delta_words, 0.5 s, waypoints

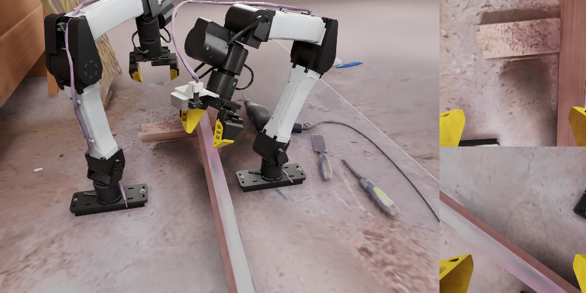R -36 362 553, -35 86 -37, -71 1 71, 80. L -193 377 893, -3 96 27, 99 -1 15, 85. Camera 632, 0 58 82, 100 0 0

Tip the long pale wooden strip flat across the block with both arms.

R right 46 down 38 near 135 tipnear 8 ccw 34 tipleft 4 close 3 L right 82 down 37 away 6 tipnear 5 ccw 1 close 5
